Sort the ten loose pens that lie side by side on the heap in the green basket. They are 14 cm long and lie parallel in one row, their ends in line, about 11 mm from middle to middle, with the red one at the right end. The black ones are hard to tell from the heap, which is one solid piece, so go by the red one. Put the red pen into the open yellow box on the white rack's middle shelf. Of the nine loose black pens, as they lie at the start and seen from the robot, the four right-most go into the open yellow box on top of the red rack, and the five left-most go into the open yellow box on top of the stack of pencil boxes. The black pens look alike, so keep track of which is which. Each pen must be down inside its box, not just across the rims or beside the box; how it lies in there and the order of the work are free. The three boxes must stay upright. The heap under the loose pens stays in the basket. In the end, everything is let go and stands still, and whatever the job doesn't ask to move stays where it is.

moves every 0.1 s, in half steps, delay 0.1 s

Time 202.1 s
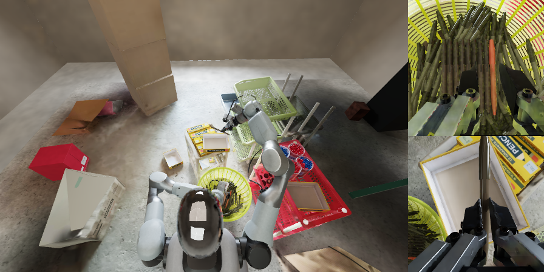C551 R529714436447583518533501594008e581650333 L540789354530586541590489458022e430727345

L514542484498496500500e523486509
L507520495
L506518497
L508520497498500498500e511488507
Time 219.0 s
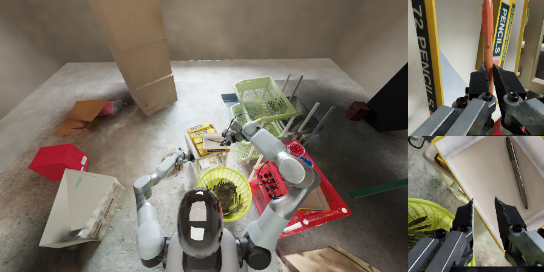C551 R528729418450582529550500586021e592638315 L496812439565569532562428530008e409731336

R501500494500502500500 L506504501496500503492
R501500494 L502504502
R503502490500504502500 L506504503497500505492e514512502
R503502490e494486489 L505506503497500505492e518514501
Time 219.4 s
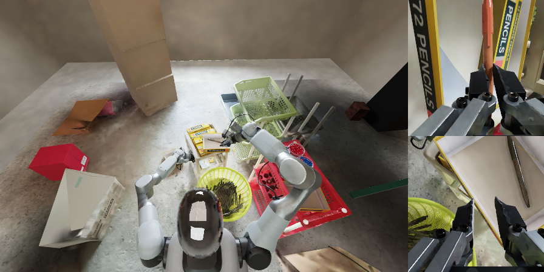C551 R528729417451582530551500586021e592637314 L497813439563571530564430532008e412731337

R503504490e488484489 L510506501496500503492
R503502492500502498500 L502510500497500505492
R503502490 L504508501497500505492
R501502492 L504504501
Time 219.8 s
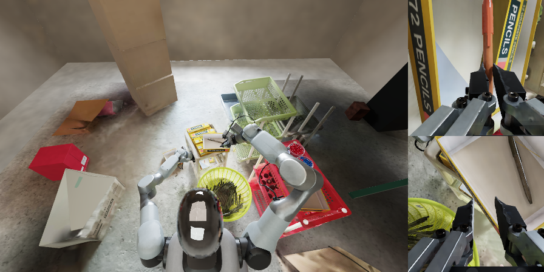C551 R529729415451582530553500585021e591635312 L499815439561574529566433534008e415733338

R501502496 L502502502498500502514
L498502500498500502511
L498498500500500500509e502508498
Le501508496
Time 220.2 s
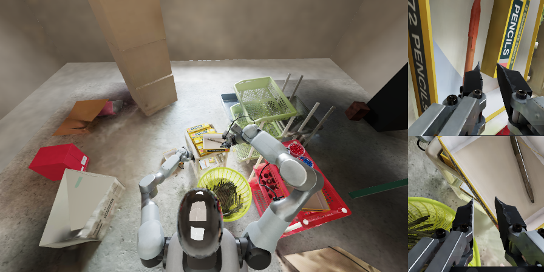C551 R528730415451582530553500585021e591635312 L499815440560575528566434534017e417733339

hold
L499502496
hold
hold
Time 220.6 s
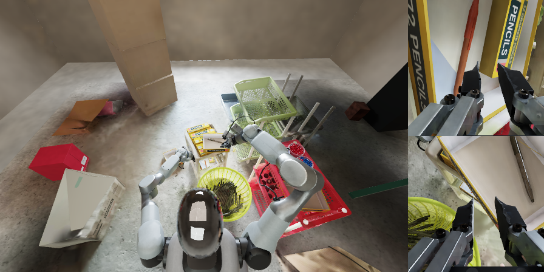C551 R529730415451582530553500585021e591635312 L499815440560574528566433534019e417734338

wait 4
R500500500500504502500e503500495
R498500498501508506500e511500488
R497500492501514510500e522500481
R498502486502522512500e530500472
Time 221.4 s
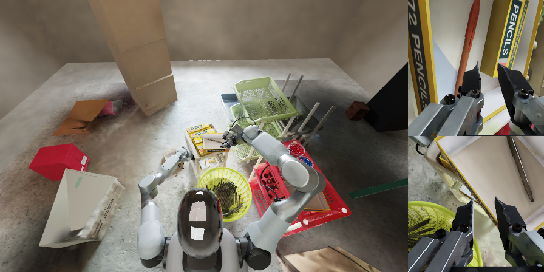C551 R529729415450580534557501582021e593635310 L499815439560575528566433534019e416734338

R499506478500526514500e537502465
R500512468498530516500e543506462
R506520455494534517500e549510457
R508528440490536516500e548512453
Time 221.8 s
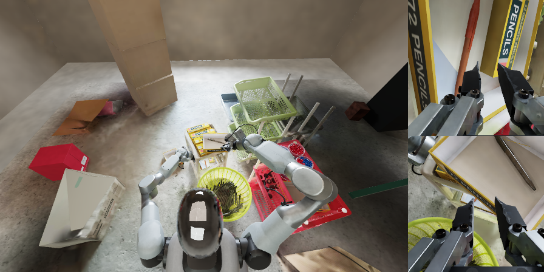C551 R530730412450574545574508567021e601636303 L499815439560575528566433534019e416734338

R508536426486536512500e548516453
R506544412483532510500e546520455
R505548404481528507500e543522458
R506548400478524503500e539522460
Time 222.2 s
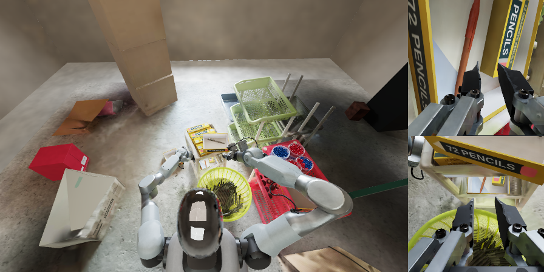C551 R533738397457575550588521543021e611639294 L499815439560575528566433534019e416734338

R502544401480520503500e534520465
R500538411482514500500e526518470
R498530430486508500500e520514481
R498516460492504499500e512510488
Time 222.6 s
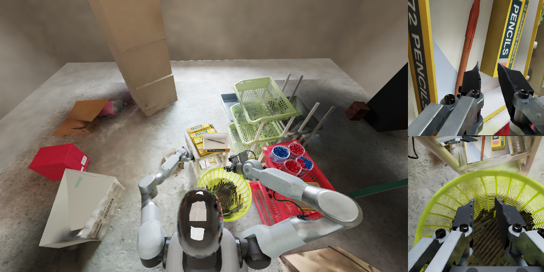C551 R534746379464582545593527526021e617643287 L499815439560575528566433534019e416734338

R500506484e505504495
hold
hold
hold
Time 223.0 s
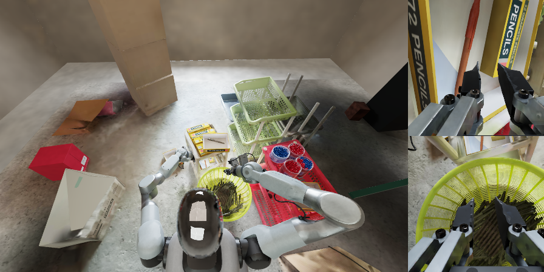C551 R534748375464583543593527525021e618645287 L499815439560575528566433534019e416734338

hold
R498504500e501502504
R499516506502504498500e500506516
R500534512501508494500e499514535
R500552512499510492500e499524551
R497564510497512492500e499532563
R497576506497514492500e498542571
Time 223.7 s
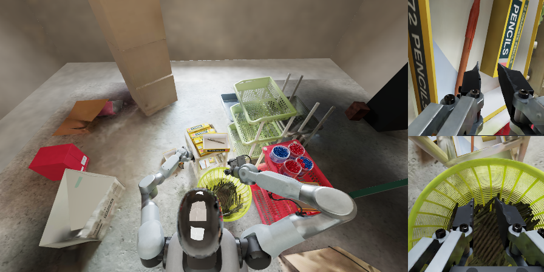C551 R535756378471584546596523518021e618648294 L499815439560575528566433534019e416734338

R498584500495518491500e497554577
R501592490493520491500e497566577
R501594478491522493500e496576573
R505596465487526492500e495586569
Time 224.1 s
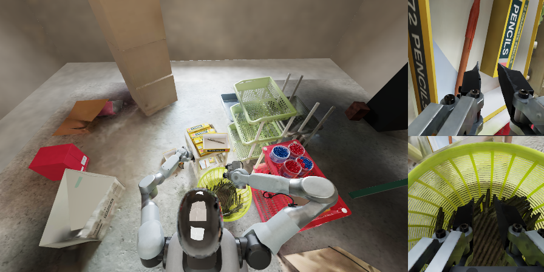C551 R536773379484587546599516503021e618660309 L499815439560575528566433534019e416734338

R506594453485528492500e495592563
R506590441483528494500e495596551
R509584432481528495500e495594539
R508574428481528495500e496590531
